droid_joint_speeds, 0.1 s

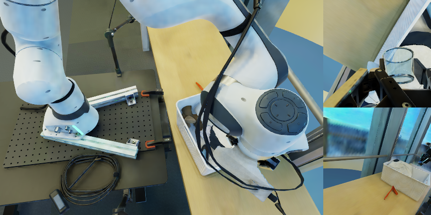R joints 13 19 -40 -119 40 139 -96, 575 -247 228, 26 10 -96, -65 76 -9, 46. Camera 304 -404 788, 4 52 -85, 100 -8 0

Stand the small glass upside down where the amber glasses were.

[-0.47, 0.31, 0.24, 0.23, 0.55, -0.12, -0.37, 0.94]
